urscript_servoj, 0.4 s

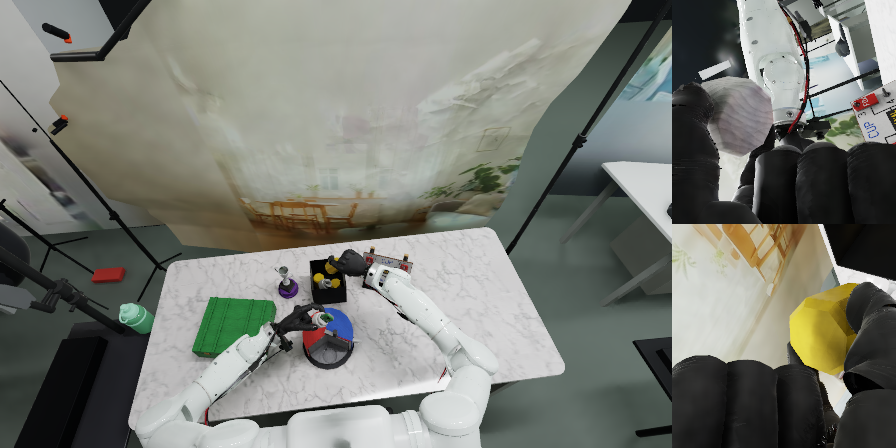R joints -50 -54 43 -85 -76 -18 -13, 584 -50 265, 35 52 -78, -57 -54 -62, 42, tips -2 -109 204, -2 -166 202, -9 -122 125, 3 -126 100, 12 -120 79. L joints 61 -36 -25 -96 -36 -42 -8, 355 35 290, -42 -83 37, 84 -51 -19, 44, tips -30 111 221, -23 164 202, -22 124 120, -8 125 110, 5 126 101. Camera -46 -7 1296, 62 -4 -78, -10 -99 -3
servoj([-0.8776, -0.9377, 0.7429, -1.4830, -1.3267, -0.3160, -0.2297]) # right
rq_move(146) # right
set_thumb([-0.002, -0.109, 0.204]) # right
set_index([-0.002, -0.166, 0.202]) # right
set_middle([-0.009, -0.122, 0.125]) # right
set_ring([0.003, -0.126, 0.100]) # right
set_little([0.012, -0.120, 0.079]) # right
servoj([1.0726, -0.6263, -0.4345, -1.6785, -0.6276, -0.7320, -0.1314]) # left
rq_move(136) # left
set_thumb([-0.030, 0.111, 0.221]) # left
set_index([-0.023, 0.164, 0.202]) # left
set_middle([-0.022, 0.124, 0.120]) # left
set_ring([-0.008, 0.125, 0.110]) # left
set_little([0.005, 0.126, 0.101]) # left

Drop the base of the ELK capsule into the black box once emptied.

servoj([-0.8355, -1.0912, 0.7325, -1.3153, -1.2943, -0.2620, -0.0709]) # right
rq_move(181) # right
servoj([1.1057, -0.6363, -0.4795, -1.6789, -0.6228, -0.7197, -0.1541]) # left
rq_move(174) # left
set_thumb([-0.030, 0.112, 0.221]) # left
